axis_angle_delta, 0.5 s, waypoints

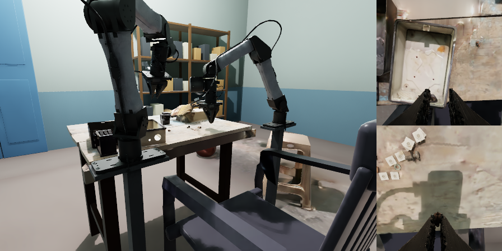R 174 -76 50, -3 -4 -100, -5 -100 4, 8. L 203 215 185, 36 -1 -93, -6 -100 -1, 22. Camera -519 575 245, 78 -58 -23, -59 -81 0

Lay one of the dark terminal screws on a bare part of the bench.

right position: -1.5 -0.8 -1.0; rotation: 0.46 -0.23 0.86 4.3; gripper: 0.0
left position: 0.0 0.0 0.0; rotation: 0.32 -0.91 0.26 0.1; gripper: 2.1
